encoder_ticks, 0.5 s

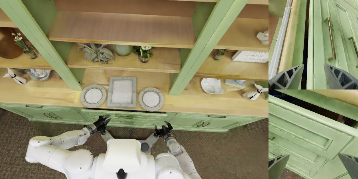R joints -137 -42 87 -108 24 2 -2, 333 -283 109, 77 21 -60, 39 -90 18, 87. L joints 40 -18 29 -96 17 -9 38, 367 184 154, 66 -65 -38, -49 1 -87, 33. Camera 41 -38 1353, 46 1 -89, 4 -100 1
490,1566,3033,819,2323,2069,2029,87,2498,1844,2383,956,2245,1946,2479,33

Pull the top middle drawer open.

487,1715,3150,790,2457,2158,2213,87,2566,1683,2377,1070,2197,1999,2521,33
